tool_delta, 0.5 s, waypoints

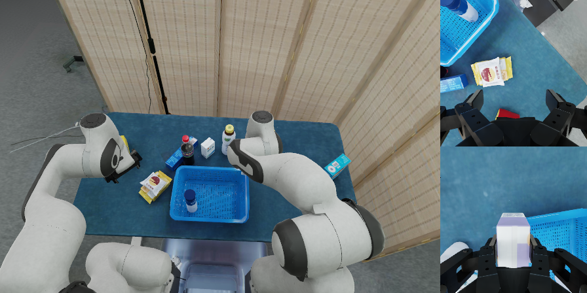R 157 986 546, 0 100 0, -20 0 -98, 37. L -336 892 447, 1 100 0, -74 0 -68, 85. Camera 1206, 2 84 54, 100 -2 0

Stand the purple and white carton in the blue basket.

R424560506500500482463
